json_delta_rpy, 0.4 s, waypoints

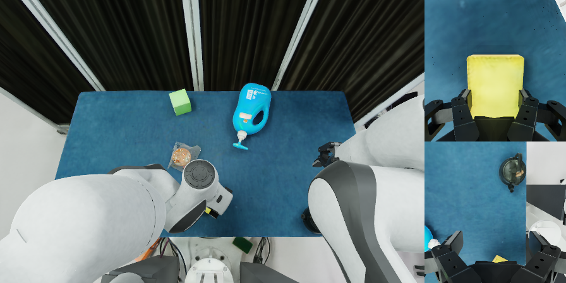R 330 -248 301, 0 1 -100, -100 -2 0, 85. L 317 38 24, 0 1 -100, -88 48 1, 54. Camera 193 1 835, 39 3 -92, 7 -100 0

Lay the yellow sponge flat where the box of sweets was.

{"left": {"position": {"x": -0.4, "y": 0.9, "z": 3.5}, "rotation": {"roll": -0.1, "pitch": -0.2, "yaw": -0.1}, "grip": 0.16}}
